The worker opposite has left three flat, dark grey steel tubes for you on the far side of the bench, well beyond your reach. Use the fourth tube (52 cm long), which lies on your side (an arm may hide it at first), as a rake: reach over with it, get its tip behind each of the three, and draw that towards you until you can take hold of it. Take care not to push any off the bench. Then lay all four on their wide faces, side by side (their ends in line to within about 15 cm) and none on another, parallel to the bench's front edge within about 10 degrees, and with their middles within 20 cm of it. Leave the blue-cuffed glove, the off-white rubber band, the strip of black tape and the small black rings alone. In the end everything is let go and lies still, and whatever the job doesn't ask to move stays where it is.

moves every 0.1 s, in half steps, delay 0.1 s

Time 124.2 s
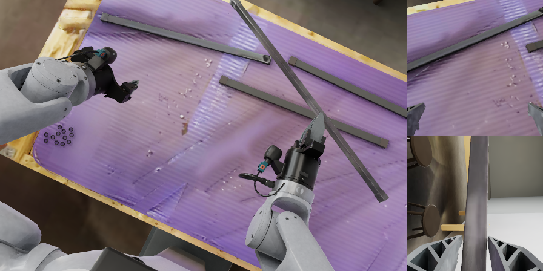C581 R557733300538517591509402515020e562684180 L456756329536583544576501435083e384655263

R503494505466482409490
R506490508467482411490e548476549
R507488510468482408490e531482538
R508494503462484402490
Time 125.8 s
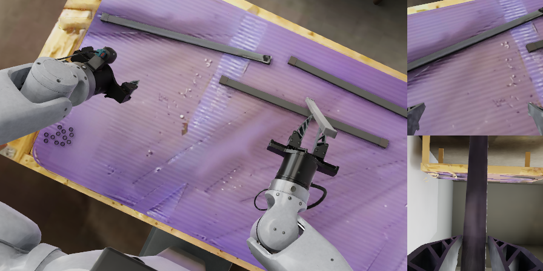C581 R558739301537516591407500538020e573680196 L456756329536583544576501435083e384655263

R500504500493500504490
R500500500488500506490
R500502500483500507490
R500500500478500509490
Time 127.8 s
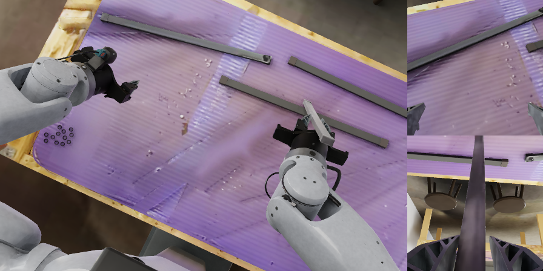C581 R557740301528565570407500537023e582671197 L456756329536583544576501435083e384655263

hold
hold
R500500500500500500478
R500500500500500500478
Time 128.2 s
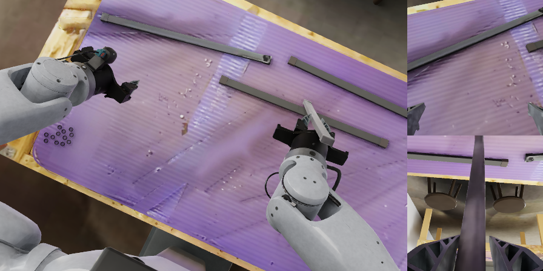C581 R557740301528565570407500537021e582671197 L456756329536583544576501435083e384655263

R500500500500502500481
R500500500500502500481
R500500500500500500481
R500494500496496500490
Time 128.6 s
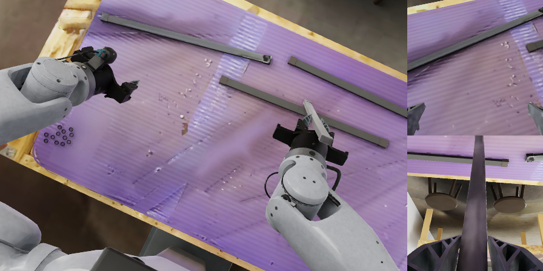C581 R557740301529565570407500538020e582671197 L456756329536583544576501435083e384655263

R500486500489494501490
R497484495490498503490
R494488488492502502490
R494492489
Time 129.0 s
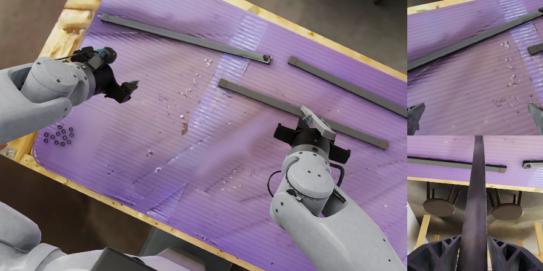C581 R557738300526570566407501536020e583670198 L456756329536583544576501435083e384655263

R493492490496502502490
R494492488495504503490
R492494489495502503490
R492494489495502503490
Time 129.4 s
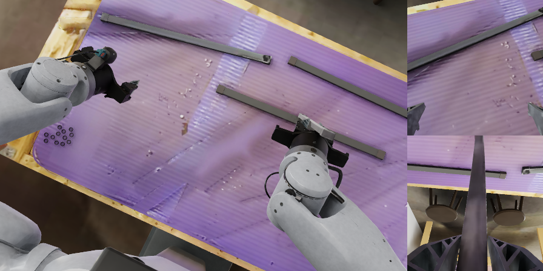C581 R555737298526573563407501538020e583670197 L456756329536583544576501435083e384655263

R494496489
R495496491496500502490
R497496490494500501490
R497496490
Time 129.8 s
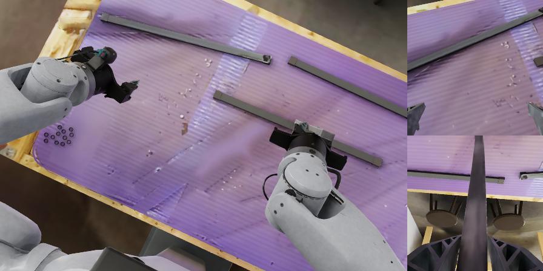C581 R554736295526575561408501538020e584670197 L456756329536583544576501435083e384655263

R496494493496500502490
R496496493
R499496494496500502490
R499496494
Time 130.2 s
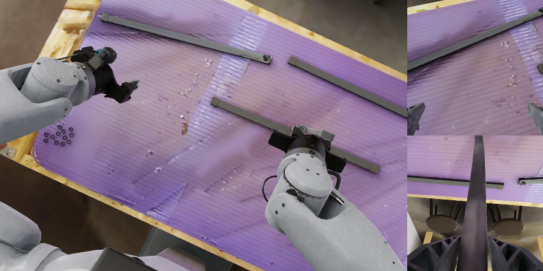C581 R553736294524577559408500538020e584669197 L456756329536583544576501435083e384655263

R499496494
R498496492496500500490
R497496490
R496496493496500502490
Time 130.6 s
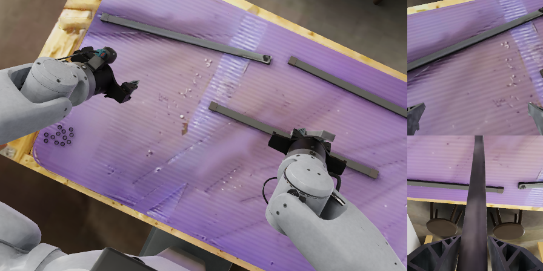C581 R553735292524579557408501538020e584669196 L456756329536583544576501435083e384655263

R497496495
R499496494
R498498496
hold
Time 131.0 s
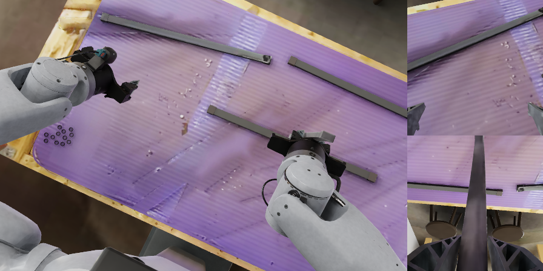C581 R552735291523580556407500538020e585668196 L456756329536583544576501435083e384655263

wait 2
R505500497
R512502496
R508500494498502501490
R502498490496504502490
R494496485495502503490
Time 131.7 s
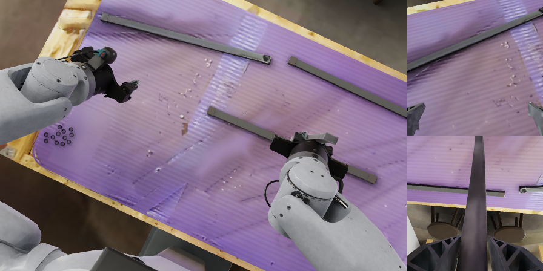C581 R553735290524580555408501539020e585668195 L456756329536583544576501435083e384655263

R490496481493502504490
R490496476489500506490
R487494475488500506490
R493494483492500502490
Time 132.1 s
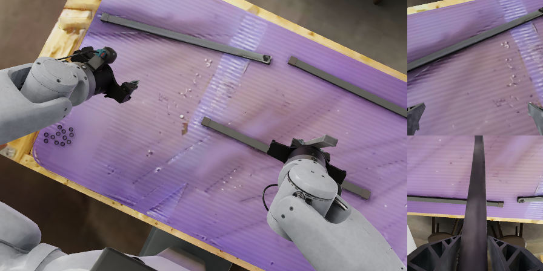C581 R551735285521585549408500540020e585667195 L456756329536583544576501435083e384655263

R492496484493500504490
R491498478489500506490
R493498483490500503490
R493498483492500502490
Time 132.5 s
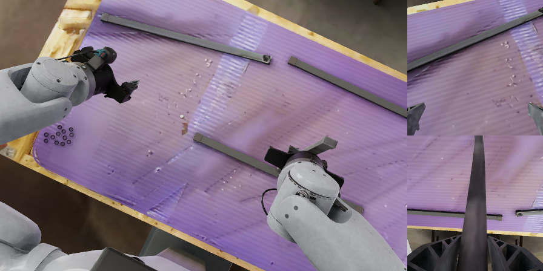C581 R549734281519588543408500540020e586667195 L456756329536583544576501435083e384655263

R489496479489500506490
R491498482491498505490
R494498485493500504490
R493498479491500505490
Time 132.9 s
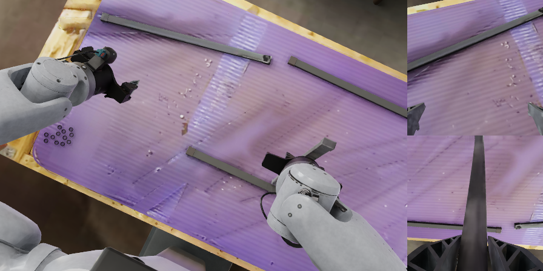C581 R547734277516592537408500540020e586667195 L456756329536583544576501435083e384655263

R492500484493500504490
R494500485492500502490
R493502481490500503490e510488511
R493500486493498504490e512486510
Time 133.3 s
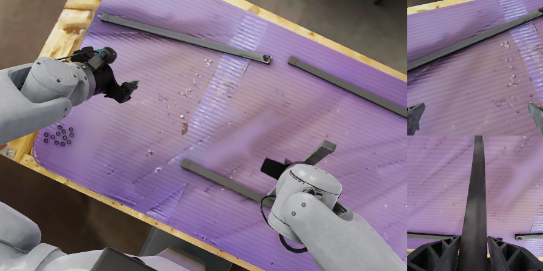C581 R546735273513594530408500540020e586666195 L456756329536583544576501435083e384655263

R498498492496500502490
R500492500
R501486502
R502474508512500496490
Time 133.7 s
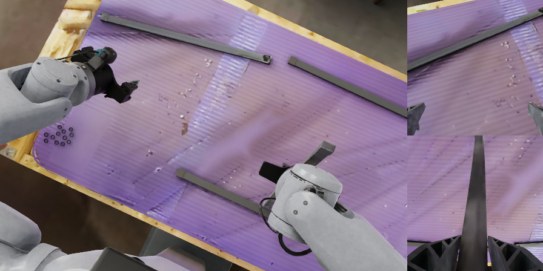C581 R545734271512595527408500540020e587665195 L456756329536583544576501435083e384655263

R504468507520498492490e513482491
R500480500514498493490e512482494
R503480501514500493490
R504472507522500491490
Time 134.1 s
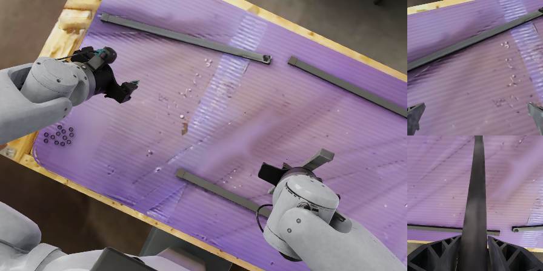C581 R545729272516591538408500540020e589662194 L456756329536583544576501435083e384655263

R500480500515500494490
R498482496513500495490
R504472503520500492490
R501480497514500493490
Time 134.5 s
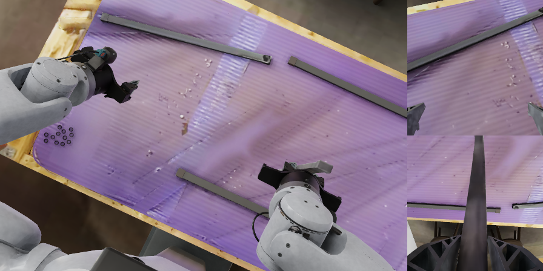C581 R546724274521584550408500540020e590661192 L456756329536583544576501435083e384655263

R498494496
hold
hold
hold
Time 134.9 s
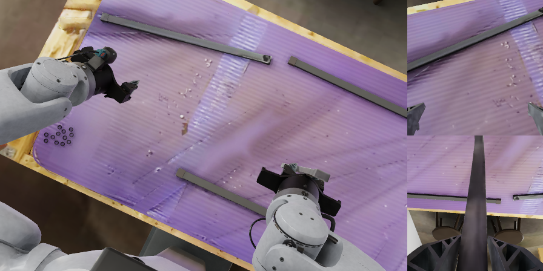C581 R546723273523582553408500540020e590661190 L456756329536583544576501435083e384655263

hold
R506504508504500500490e501500497
R524514528509504500490e498500496
R552532547512510498490e496504497
R579540569520512494490e496506497
R601546576523512492490e495508496
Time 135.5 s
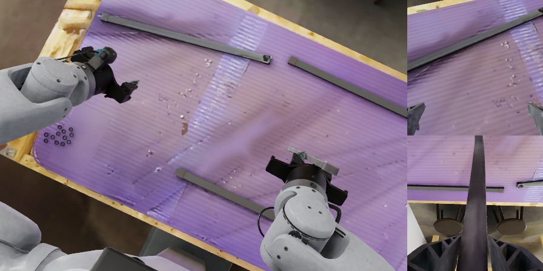C581 R552726281526577559410497543020e589662190 L456756329536583544576501435083e384655263

R620548575526510489490e495508494
R632544567524506485490e495508494
R631540551521502484490e495508494
R623534537518500484490e495508494
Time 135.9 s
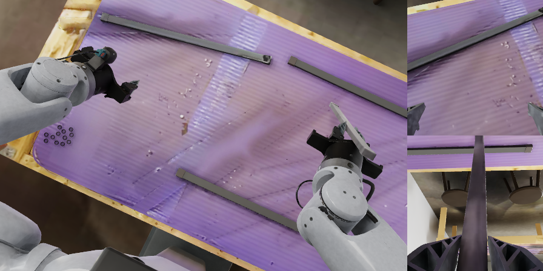C581 R576734297533562571411495546020e588663189 L456756329536583544576501435083e384655263

R605530520514498484490e495508494
R582522509509496486490e495506496
R548514502503498492490e498502496
R522506500e499502498
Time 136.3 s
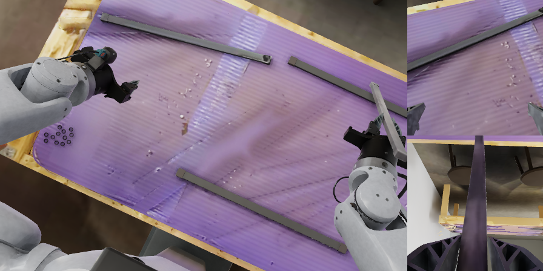C581 R594739301537551577410500543020e587664188 L456756329536583544576501435083e384655263

R504500503
hold
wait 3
R500508500
R500518500
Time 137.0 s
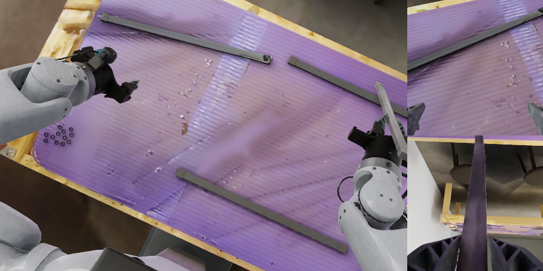C581 R596740301538551577410501543020e587665188 L456756329536583544576501435083e384655263

R497524499
R497528499
R497522499
R500516500
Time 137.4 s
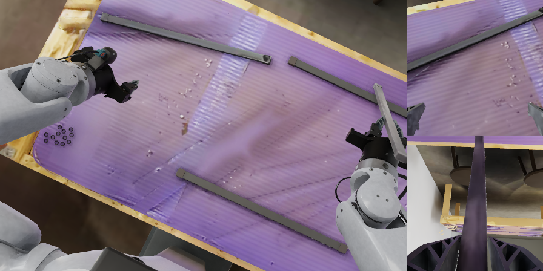C581 R596744301538551577410501543020e586667189 L456756329536583544576501435083e384655263

R497506495
R495500487498500501490
R495494478495496503490
R498492474494496505490
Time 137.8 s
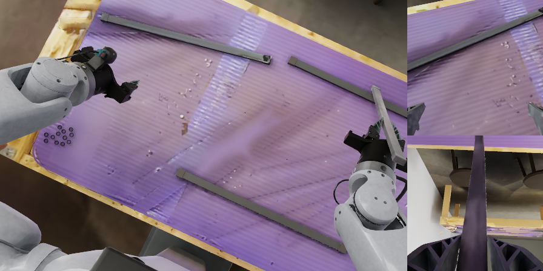C581 R595745300537552577410501543020e585667188 L456756329536583544576501435083e384655263

R502494478495498503490
R501496479495498503490
R498496479495498503490
R499496476493496504490
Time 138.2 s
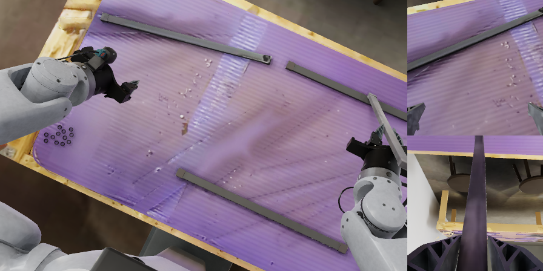C581 R595743296534555577409500541020e588663185 L456756329536583544576501435083e384655263

R498496479493498504490
R499496480
R497498481496498502490
R498498483495498503490
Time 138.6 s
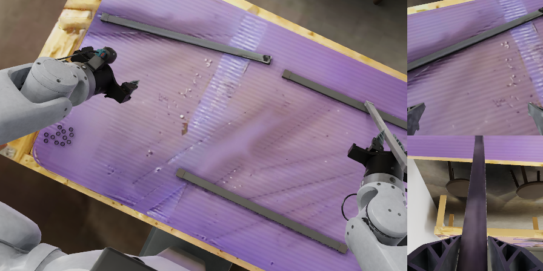C581 R594742293532557575408499539020e589660183 L456756329536583544576501435083e384655263

R499498485495500503490
R497498486
R497500486496500502490
R498500488
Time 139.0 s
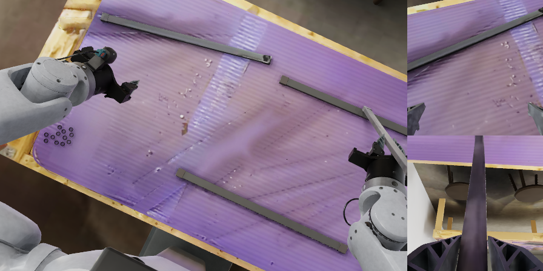C581 R594741291530559574408499539020e590658181 L456756329536583544576501435083e384655263

R499500489496500502490
R498500488495500503490
R498500488
R499500489
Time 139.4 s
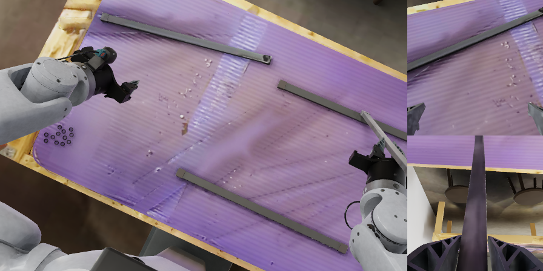C581 R593740289530561573408499538020e591656180 L456756329536583544576501435083e384655263

R499500489496502502490
R498500488
R498500488496500502490
R498500488
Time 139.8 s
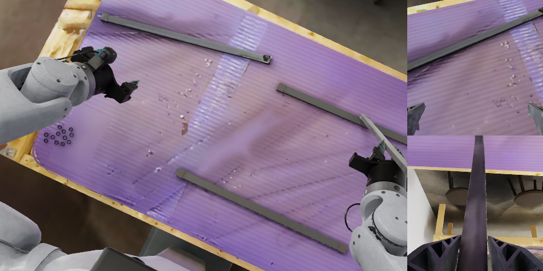C581 R593740288529562573408498539020e591655180 L456756329536583544576501435083e384655263

R498500488496500502490
R498502492
R499502494
R500502496
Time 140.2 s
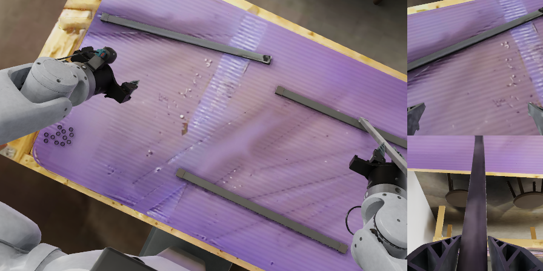C581 R593739286529563572408498539020e592654179 L456756329536583544576501435083e384655263

R500504496
R498504496
R498504496
R500504496
R499502498
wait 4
R504500503
R505500506
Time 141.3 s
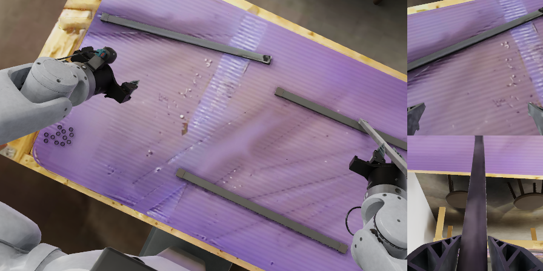C581 R593740286529564571408498539020e592654179 L456756329536583544576501435083e384655263

R504498500499500503490
R500494496497500504490
R497492486495498503490
R496490479495498503490
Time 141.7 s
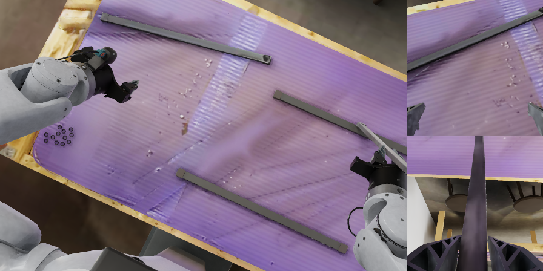C581 R593740285527566570408497539020e592653178 L456756329536583544576501435083e384655263

R497488477495500503490
R496488475493500504490
R497490477493500504490
R499490476496500505490
